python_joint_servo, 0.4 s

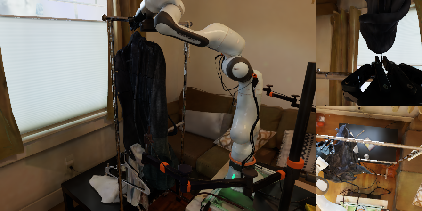R joints 3 1 31 -61 -46 108 45, 603 209 1143, 86 -23 -46, 26 96 0, 15. Camera -302 1075 1098, 61 -73 -31, -77 -64 0
arm.servo_j([0.056, 0.023, 0.535, -1.069, -0.797, 1.893, 0.786])
arm.gripper.move(0.015)

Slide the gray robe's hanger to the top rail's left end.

arm.servo_j([0.073, 0.018, 0.551, -1.047, -0.804, 1.843, 0.782])
arm.gripper.move(0.044)
